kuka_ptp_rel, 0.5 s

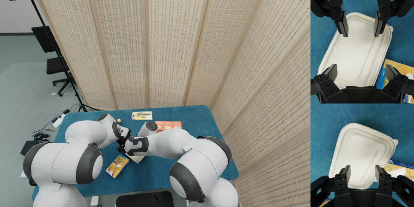R joints 23 8 13 -142 32 161 68, 423 58 118, 8 30 -95, -96 29 1, 45. L joints -15 8 7 -141 -37 138 84, 443 127 101, -12 -37 -92, -96 29 0, 85. Camera -57 -27 1096, 68 -4 -73, -3 -100 3

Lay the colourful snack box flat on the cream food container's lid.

R: PTP_REL {A1 12.48, A2 -2.48, A3 -0.34, A4 -7.70, A5 -18.24, A6 9.79, A7 40.94}
R: GRIP(45.0)
L: PTP_REL {A1 6.60, A2 -3.42, A3 5.17, A4 -3.73, A5 9.87, A6 -5.40, A7 15.82}
